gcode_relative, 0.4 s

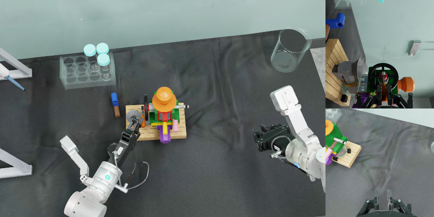R 444 -210 174, 66 26 -70, 37 -93 0, 16. L 520 86 123, 84 -54 -2, 2 -1 100, 10. Camera 86 69 1083, 44 -5 -90, -11 -99 0

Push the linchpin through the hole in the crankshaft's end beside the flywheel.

T1 G91 G1 X0.0 Y0.0 Z0.0 A0.0 B0.0 C0.0 S15.4
T2 G91 G1 X2.3 Y-0.7 Z-1.1 A0.0 B0.0 C0.1 S0.0
